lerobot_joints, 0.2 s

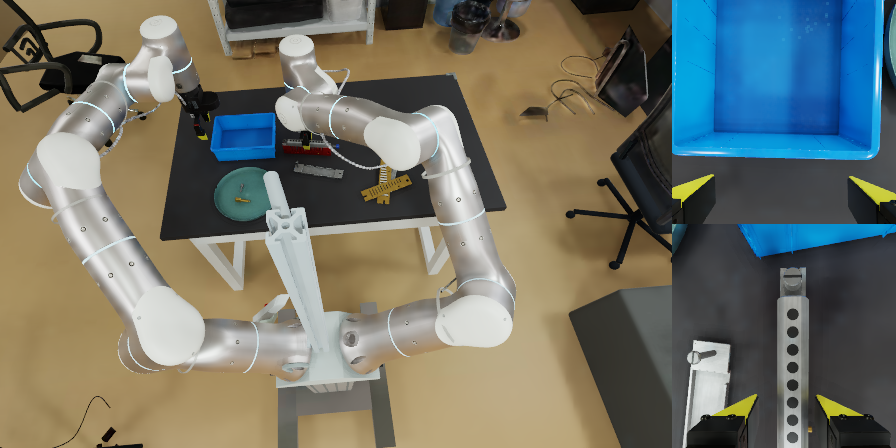R joints 43 -76 -24 66 -13 22 -40, 714 10 63, -6 1 -100, 98 -17 -6, 36. L joints 0 -49 7 55 41 13 85, 783 376 112, -1 0 -100, -100 3 1, 85. Camera -173 -29 1036, 48 -3 -88, -9 -100 -2
{"right_j1.pos": 42.8, "right_j2.pos": -76.1, "right_j3.pos": -23.6, "right_j4.pos": 66.0, "right_j5.pos": -12.7, "right_j6.pos": 21.9, "right_j7.pos": -40.0, "right_grip.pos": 43, "left_j1.pos": -0.3, "left_j2.pos": -48.5, "left_j3.pos": 7.0, "left_j4.pos": 55.4, "left_j5.pos": 41.1, "left_j6.pos": 12.5, "left_j7.pos": 84.8, "left_grip.pos": 100}

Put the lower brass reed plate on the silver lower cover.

{"right_j1.pos": 42.9, "right_j2.pos": -75.9, "right_j3.pos": -23.6, "right_j4.pos": 66.0, "right_j5.pos": -12.7, "right_j6.pos": 21.8, "right_j7.pos": -40.0, "right_grip.pos": 45, "left_j1.pos": -0.2, "left_j2.pos": -48.1, "left_j3.pos": 6.9, "left_j4.pos": 55.8, "left_j5.pos": 40.9, "left_j6.pos": 12.7, "left_j7.pos": 84.9, "left_grip.pos": 100}
